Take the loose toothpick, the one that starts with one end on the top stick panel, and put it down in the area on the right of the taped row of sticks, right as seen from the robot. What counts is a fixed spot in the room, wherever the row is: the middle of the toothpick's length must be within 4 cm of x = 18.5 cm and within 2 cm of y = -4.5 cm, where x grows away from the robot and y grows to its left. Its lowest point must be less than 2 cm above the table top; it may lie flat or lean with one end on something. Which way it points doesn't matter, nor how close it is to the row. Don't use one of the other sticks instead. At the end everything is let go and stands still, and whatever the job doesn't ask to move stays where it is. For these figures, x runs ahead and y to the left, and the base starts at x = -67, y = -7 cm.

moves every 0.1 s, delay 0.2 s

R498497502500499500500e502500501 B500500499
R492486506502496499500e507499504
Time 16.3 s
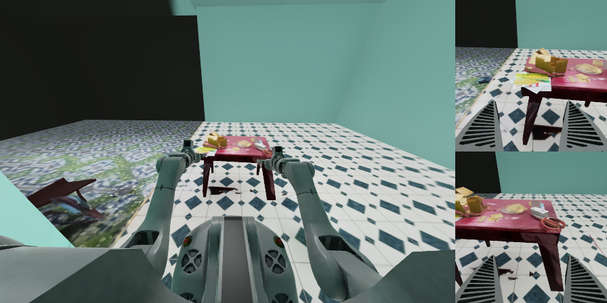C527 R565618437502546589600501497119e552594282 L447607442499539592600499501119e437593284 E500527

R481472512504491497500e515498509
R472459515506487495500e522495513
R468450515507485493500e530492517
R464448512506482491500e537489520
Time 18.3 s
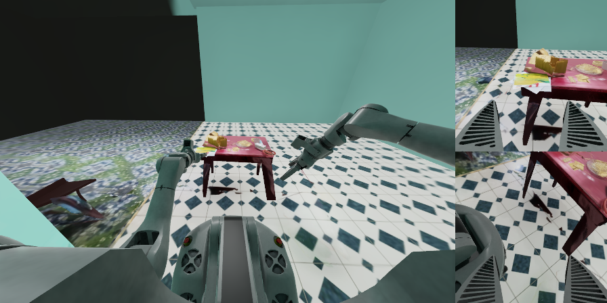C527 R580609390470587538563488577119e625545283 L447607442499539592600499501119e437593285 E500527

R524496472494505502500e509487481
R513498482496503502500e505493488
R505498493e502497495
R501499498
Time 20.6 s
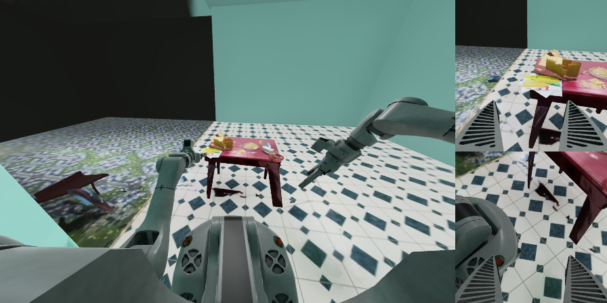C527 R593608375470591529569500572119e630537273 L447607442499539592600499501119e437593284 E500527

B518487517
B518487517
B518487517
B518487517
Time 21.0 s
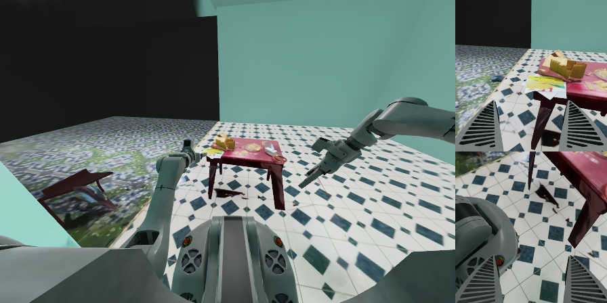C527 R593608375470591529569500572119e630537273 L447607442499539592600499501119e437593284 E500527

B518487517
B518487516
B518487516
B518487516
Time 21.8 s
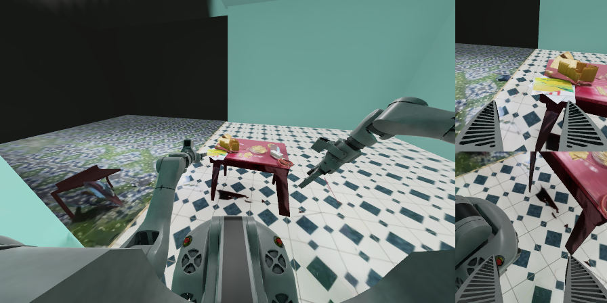C527 R593608375470591529569500572119e630537273 L447607442499539592600499501119e437593284 E500527

B517487517
B517487517
B518487516
B518487516
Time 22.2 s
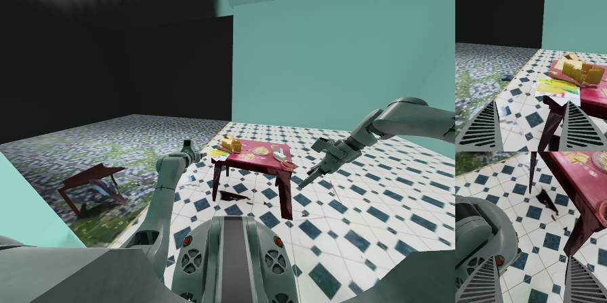C527 R593608375470591529569500572119e630537273 L447607442499539592600499501119e437593285 E500527

B518487516
B518487517
B518487517
B517487517
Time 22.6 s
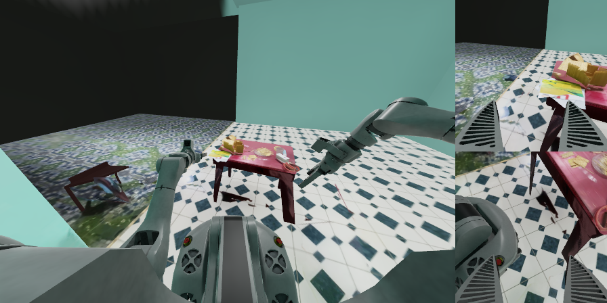C527 R593608375470591529569500572119e630537273 L447607442499539592600499501119e437593284 E500527

B517487517
B517487517
B518487517
B518487517
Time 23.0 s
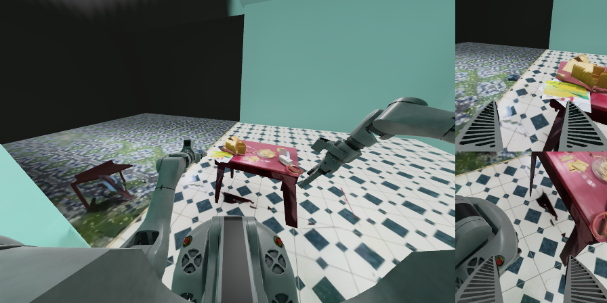C527 R593608375470591529569500572119e630537273 L447607442499539592600499501119e437593285 E500527

B518487516
B518486516
B517486516
B517486517
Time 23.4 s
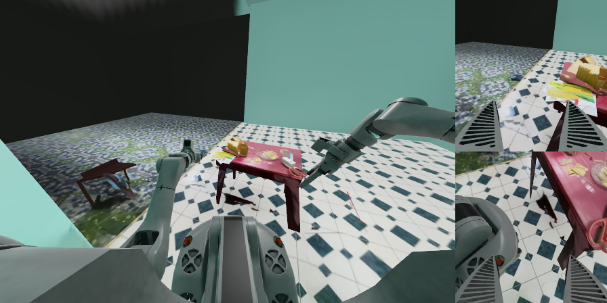C527 R593608375470591529569500572119e630537273 L447607442499539592600499501119e437593284 E500527

B517487517
B517487517
B518487517
B518487517
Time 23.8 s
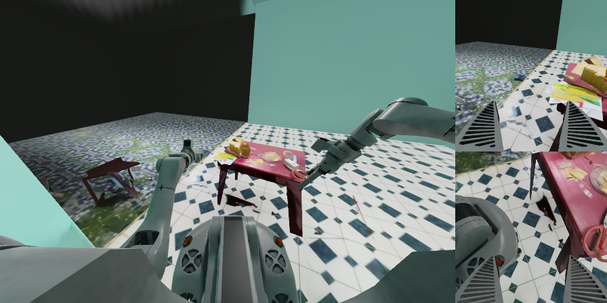C527 R593608375470591529569500572119e630537273 L447607442499539592600499501119e437593285 E500527

B518487517
B517487517
B517487516
B517487516
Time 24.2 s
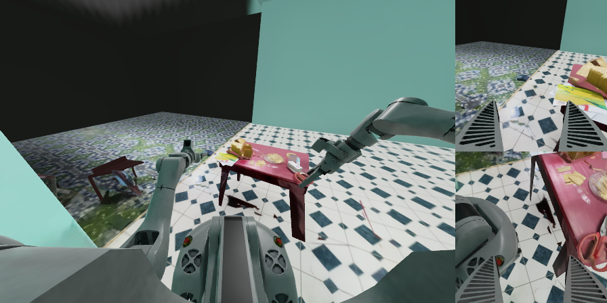C527 R593608375470591529569500572119e630537273 L447607442499539592600499501119e437593284 E500527

B517487516
B517486517
B517486517
B517486517
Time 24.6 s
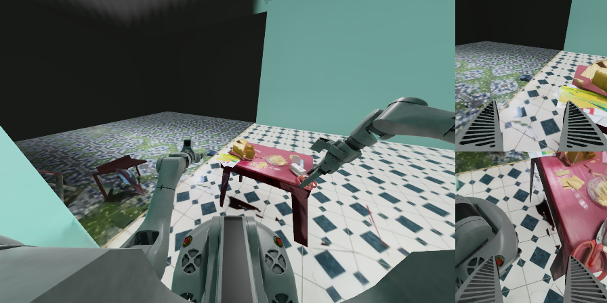C527 R593608375470591529569500572119e630537273 L447607442499539592600499501119e437593284 E500527

B517487517
B518487517
B517487517
B517487516
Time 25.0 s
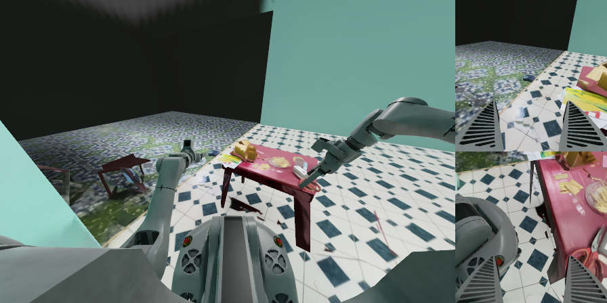C527 R593608375470591529569500572119e630537273 L447607442499539592600499501119e437593285 E500527

B517487516
B517487516
B517487517
B517486517
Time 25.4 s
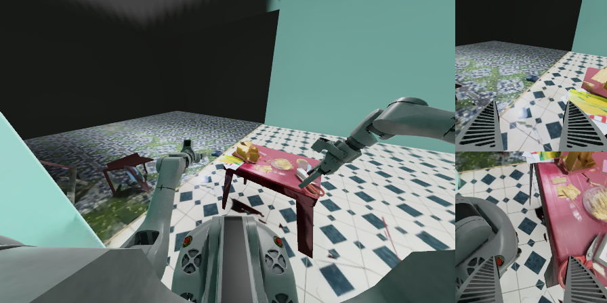C527 R593608375470591529569500572119e630537273 L447607442499539592600499501119e437593284 E500527

B517486517
B517486517
B517487517
B517487517
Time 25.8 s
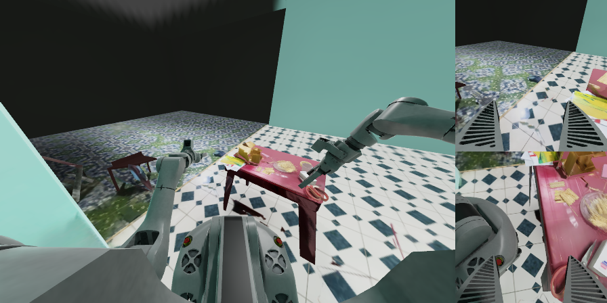C527 R593608375470591529569500572119e630537273 L447607442499539592600499501119e437593284 E500527

B517487517
B517487516
B517487516
B517486516
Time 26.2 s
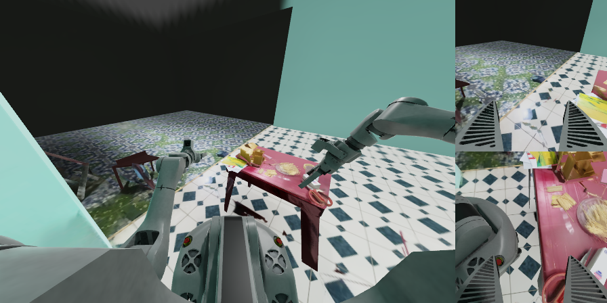C527 R593608375470591529569500572119e630537273 L447607442499539592600499501119e437593285 E500527

B517486517
B517486517
B517487517
B517487517
